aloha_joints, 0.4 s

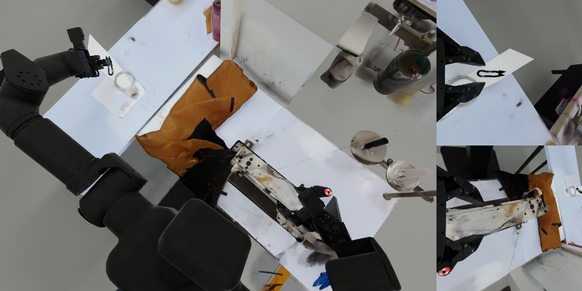R joints -38 -78 28 -147 -64 69 30, 320 -158 233, 13 48 -87, 96 -26 0, 73. L joints 0 105 -53 -77 144 12 11, 257 796 95, 29 41 -87, 82 -58 0, 41. Camera 169 36 1076, 15 12 -98, 65 -76 0
[-0.001, 1.841, -0.924, -1.350, 2.517, 0.204, 0.186, 0.38, -0.665, -1.360, 0.483, -2.565, -1.120, 1.201, 0.525, 0.67]

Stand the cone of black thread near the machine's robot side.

[-0.001, 1.841, -0.924, -1.350, 2.517, 0.204, 0.186, 0.39, -0.669, -1.359, 0.480, -2.568, -1.123, 1.198, 0.528, 0.68]
